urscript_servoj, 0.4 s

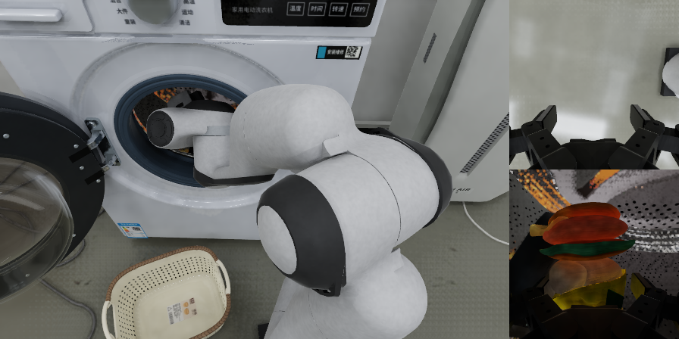R joints -32 -12 -40 -138 -78 140 18, 89 -818 319, -36 -66 -66, -87 -1 49, 85. L joints 1 -41 -1 -153 -1 110 45, 322 250 323, -3 -1 -100, -100 -1 3, 85. Camera 107 -134 953, -11 -62 -78, -98 18 0
servoj([-0.5647, -0.2103, -0.7031, -2.4009, -1.3644, 2.4410, 0.3101]) # right
rq_move(0) # right
servoj([0.0187, -0.7201, -0.0151, -2.6651, -0.0134, 1.9175, 0.7910]) # left
rq_move(0) # left

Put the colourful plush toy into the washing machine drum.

servoj([-0.5768, -0.3571, -0.5529, -2.4702, -1.5120, 2.2188, 0.4887]) # right
